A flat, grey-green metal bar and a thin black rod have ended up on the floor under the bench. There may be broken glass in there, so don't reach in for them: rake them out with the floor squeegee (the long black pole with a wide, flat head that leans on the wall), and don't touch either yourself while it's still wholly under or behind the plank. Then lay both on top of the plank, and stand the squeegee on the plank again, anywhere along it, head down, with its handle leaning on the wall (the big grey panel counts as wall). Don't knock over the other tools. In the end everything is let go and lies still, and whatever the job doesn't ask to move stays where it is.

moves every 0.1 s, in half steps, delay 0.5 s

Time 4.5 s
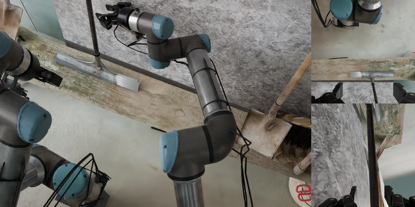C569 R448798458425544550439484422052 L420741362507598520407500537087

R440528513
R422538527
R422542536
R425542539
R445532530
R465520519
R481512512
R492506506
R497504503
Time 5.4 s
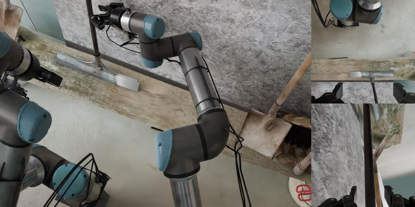C569 R439802460425544549440484422052 L420741362507598520407500537087

hold
hold
hold
hold
hold
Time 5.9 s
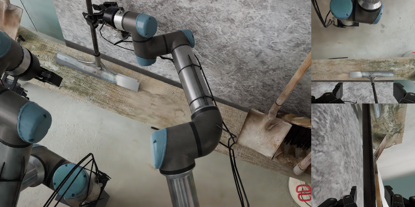C569 R434805463425544549440484422052 L420741362507598520407500537087

R500500500500500500460
R500500500500500500460
R500500500500500500460
hold
R500500500500500500460
R500500500500500500472
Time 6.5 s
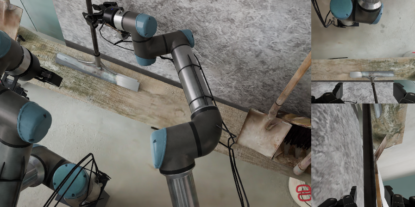C569 R434806463425544549440484422052 L420741362507598520407500537087

R499500498500500500477
R499500498500500500477
R499500498500500500477
hold
hold
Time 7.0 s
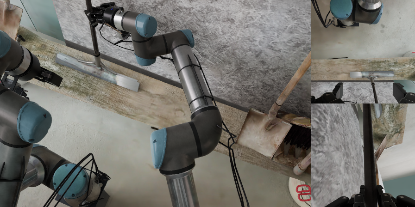C569 R434806463425544549440484422023 L420741362507598520407500537087

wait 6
R494488485
R488476472504500498490
R479462450507500497490
R472448434511500495490
R461440419511500495490
R453440411511500495490
R437446394509500496490
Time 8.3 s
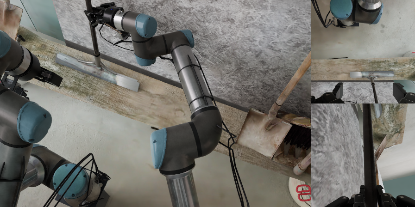C569 R434806463425544549440484422023 L420741362507598520407500537087

R423450381507500497490
R404452363506500498490
R389454347
R379466339505500496490
R372476333505500496490
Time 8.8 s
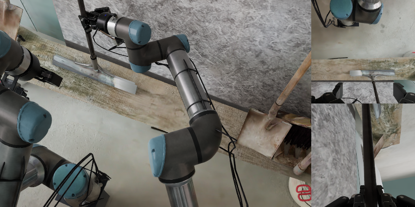C569 R429800453426544551439488421023 L420741362507598520407500537087

R368508339508500494490
R367534346511498495490
R371572361515498494490
R375602375517496493490
R385634395520494491490
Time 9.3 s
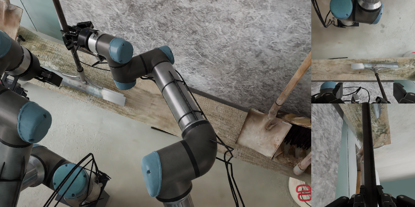C569 R414795432427544552439491421023 L420741362507598520407500537087

R393660409520494491490
R405676425523492492490
R412686436523492492490
R423694446525492492490
R429700452525492492490
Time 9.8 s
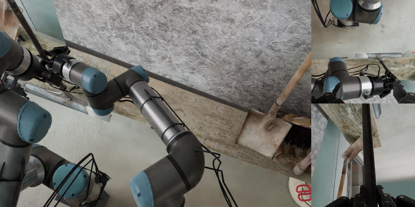C569 R394802410428544553440498420023 L420741362507598520407500537087

R438702457527492493490
R446704460529492492490
R460708463535494491490
R472710464539494490490
R494704470544496490490
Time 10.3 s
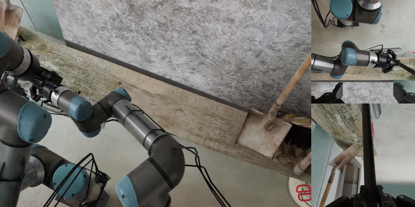C569 R380829399427541555443509418023 L420741362507598520407500537087

R511698474547498488490
R538680486554500488490
R559662496555502487490
R582644513559504486490
R597630524561506485490
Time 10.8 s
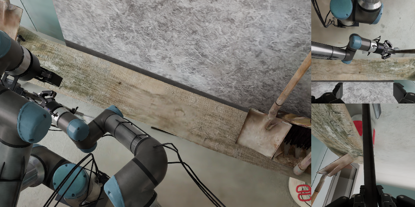C569 R372861393427536558447525419023 L420741362507598520407500537087

R603618537559508486490
R602612541555508485490
R586592539545508489490
R570576536537506491490
R548550525525504493490
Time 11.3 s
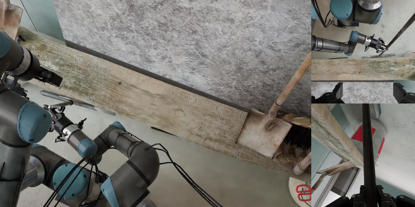C569 R378888391429524566450549429023 L420741362507598520407500537087

R529528516515504496490
R515514511508502499490
R509504505
R504500505
R504498505
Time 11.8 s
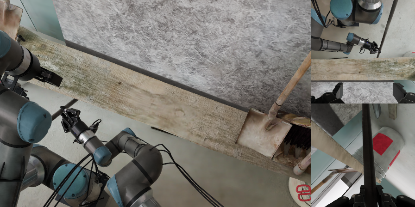C569 R391904396432510573452569446023 L420741362507598520407500537087

R502496504
R502496504
hold
hold
hold
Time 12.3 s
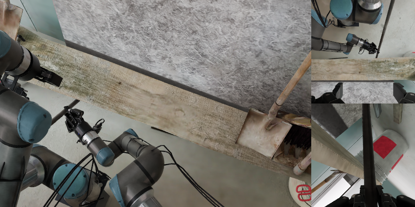C569 R394907397433508574452572450023 L420741362507598520407500537087

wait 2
R498520496
R498540494
R497568493
R496592491
R495592489
R494586487
R489544479490498502490
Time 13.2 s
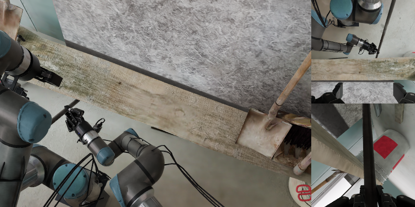C569 R394907398433507574452572450023 L420741362507598520407500537087

R484502472483498505490
R475460463472496510490
R469428457462496514490
R463410455457496516490
R461406456452496516490
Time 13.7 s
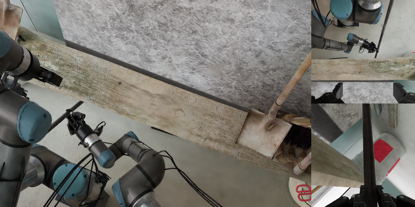C569 R393919397433507574452572450023 L420741362507598520407500537087

R460410458451494517490
R459416461451494517490
R459424465451494517490
R460432467450494515490
R460442472450494515490
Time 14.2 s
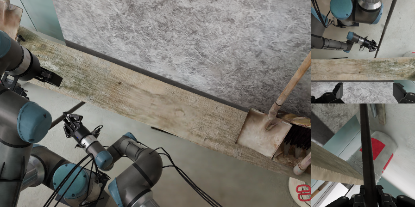C569 R390914392432514572449562440023 L420741362507598520407500537087

R459452476450494515490
R464464481458496514490
R468474486463496511490
R478484490475498507490
R486492493485498504490
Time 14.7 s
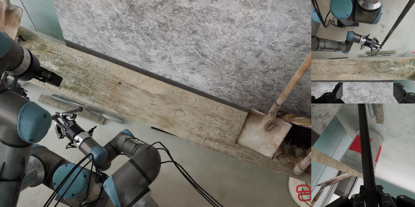C569 R384902387428526565447540425024 L420741362507598520407500537087

R491496495490498502490
R496498495
R497500497
R498500496
hold
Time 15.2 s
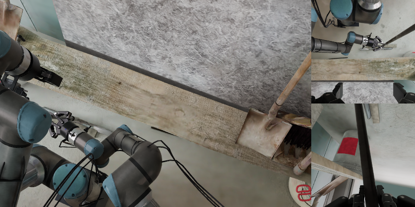C569 R379896385425533557447520418025 L420741362507598520407500537087

hold
hold
hold
hold
hold
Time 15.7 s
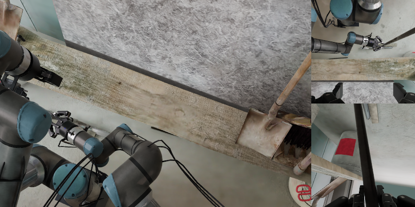C569 R379896384424535556447518417025 L420741362507598520407500537087

R502482504
R503464507
R506432515
R511404521
R533400525500502500490
R554406525496502502490
R598430521492502501490
R636450518487504501477
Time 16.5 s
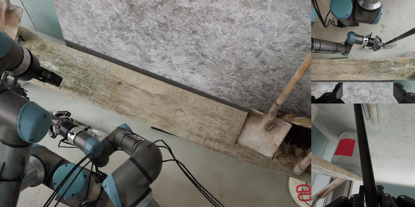C569 R379895384424535555447517417025 L420741362507598520407500537087

R671466514484504503477
R696478510482504503477
R709486500484504503490
R716492492486504502490
R718494476490504502490
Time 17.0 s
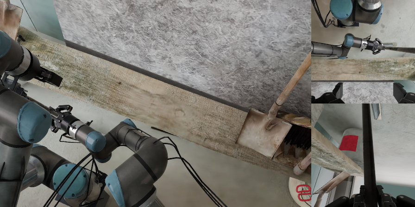C569 R385882387424536555447515417023 L420741362507598520407500537087

R717496464496504500490
R715496447
R713498437504504498490
R707498425507504497490
R704498417512504497490
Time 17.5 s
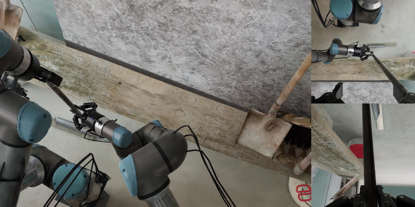C569 R414880388425541552445507417023 L420741362507598520407500537087

R700498408515504496490
R697500401517504495490
R694502395520502496490
R692506390522502495490
R689512389527500493490
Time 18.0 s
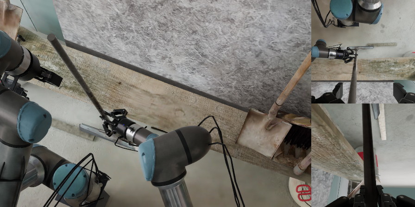C569 R446881380426542553444506418023 L420741362507598520407500537087

R687516387532500488490
R666524401538498486490
R645530412541496485490
R604542438548492484490
R572552460551490482490
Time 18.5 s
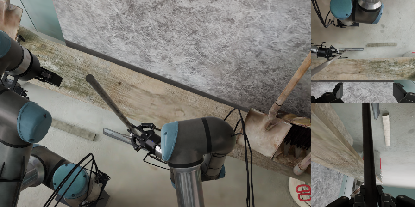C569 R476881365428538558443514419023 L420741362507598520407500537087

R545566483553486482490
R528580499557486480490
R518578507549486483490
R513572510542488486490
R510552509528492490490
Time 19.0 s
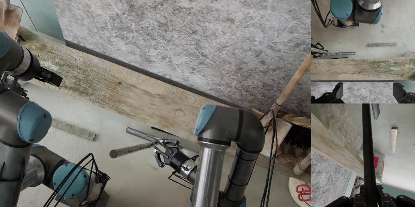C569 R500886351429531563446533423023 L420741362507598520407500537087

R507534506519496494490
R503520503511498495490
R503510501506500498490
R503506501
R503504501
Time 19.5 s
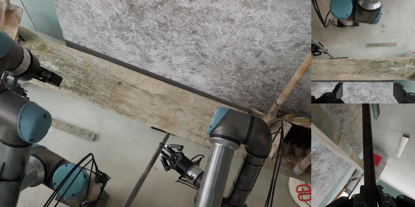C569 R504896350427521565455556431023 L420741362507598520407500537087

hold
hold
hold
hold
hold
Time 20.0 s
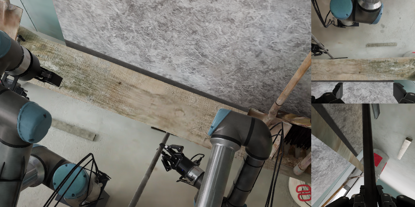C569 R505899351426518565457561434023 L420741362507598520407500537087

R499520498
R498540496
R498562494
R497576493
R487550486494500502490
R479518476486502504490
R467482464477502508490
R457456455469504509490
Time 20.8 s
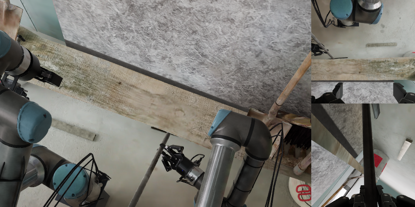C569 R505902351427518565457561434023 L420741362507598520407500537087

R453442451463504511490
R451436447460506513490
R451440447459506515490
R454444448459506515490
R455450450459506515490
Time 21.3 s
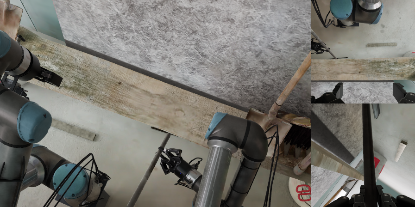C569 R503907348427520565455558432023 L420741362507598520407500537087

R458456453459506515490
R465466458464504513490
R472474464470504511490
R481482476479502507490
R487488484487502506490
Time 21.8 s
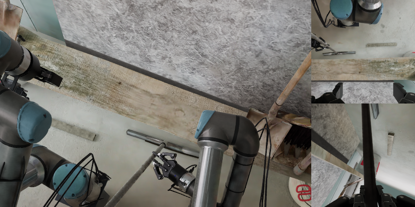C569 R496899341427528562450540423023 L420741362507598520407500537087

R492492492493502503490
R496496495
R497496497
R499498498
hold
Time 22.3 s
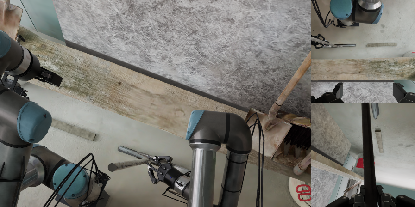C569 R491894335426534559446523419023 L420741362507598520407500537087

hold
hold
hold
hold
R502478504
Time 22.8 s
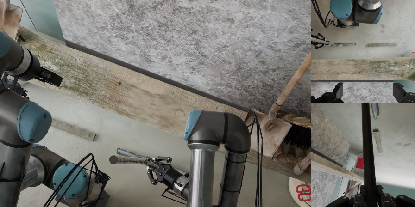C569 R490894334426534558445521419023 L420741362507598520407500537087

R502478504
R502480504
R502488504
R501494502
hold
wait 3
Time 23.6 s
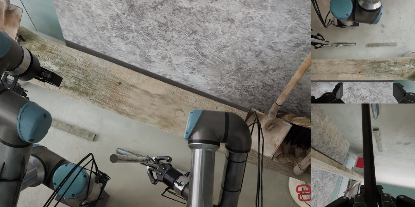C569 R491891334426534558445520419023 L420741362507598520407500537087

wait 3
R491486510
R483468522498500501490
R470436541494500502490
R459410557494500502490
R454380565491500504490
R451360569491502504490
R453334572489502505490
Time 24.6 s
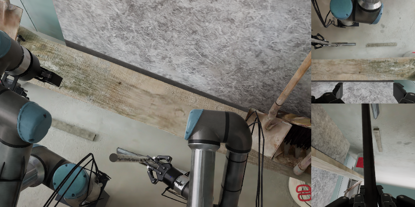C569 R490890335426535558445520419023 L420741362507598520407500537087

R456314575487504506490
R461296576488504507490
R464286574488506507490
R469278570488506507490
R474274566488504507490
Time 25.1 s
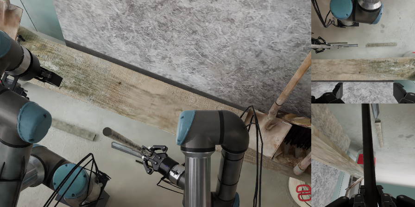C569 R485877344426535557445517418023 L420741362507598520407500537087

R478272561487504506490
R481270558487502506490
R487270560487502506490
R489270561487502506490
R502282580487500506490
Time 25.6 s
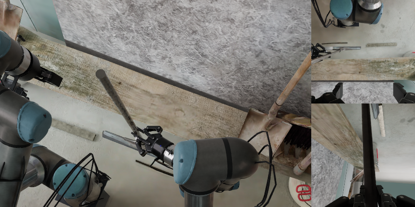C569 R479848356426537557442510419023 L420741362507598520407500537087

R511296597487500506490
R527328630489500505490
R543358656489500505490
R555400679491498504490
R566434696493498503490
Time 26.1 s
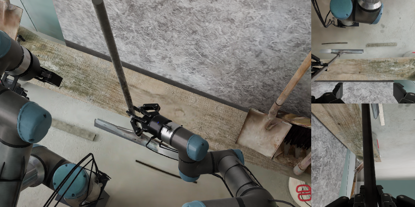C569 R477815366426538555441503419023 L420741362507598520407500537087

R572464704492498501490
R576482709492498501490
R571500692492498501490
R565512672493500503490
R557530649493500503490
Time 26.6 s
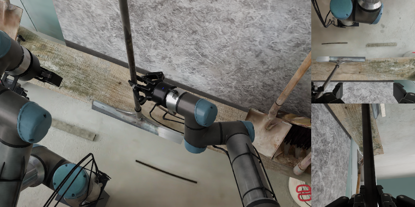C569 R481790386425540553441496419023 L420741362507598520407500537087

R550542631491500504490
R541548606491500504490
R532550586491500504490
R523538558494500502490
R513524536
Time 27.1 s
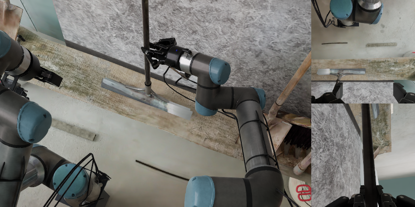C569 R491788416424541550442492419023 L420741362507598520407500537087

R508514518
R504506509
R502502504
hold
hold
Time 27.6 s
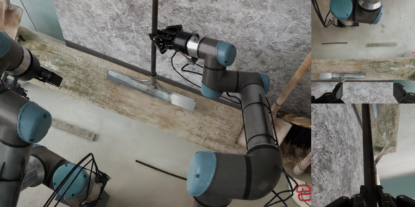C569 R497795432424542549442488419023 L420741362507598520407500537087

hold
hold
R504510505496502502490
R509522511494504502490
R512534519493506503490
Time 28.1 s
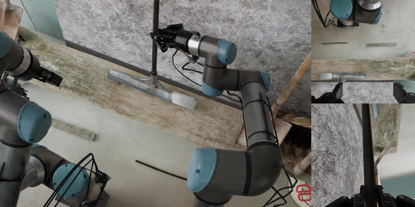C569 R498796433423542548442487419023 L420741362507598520407500537087

R514540522491508504490
R514538522493506503490
R512534523493506503490
R509524516494504502490
R507516512
R503510507
R502506504
R501504502
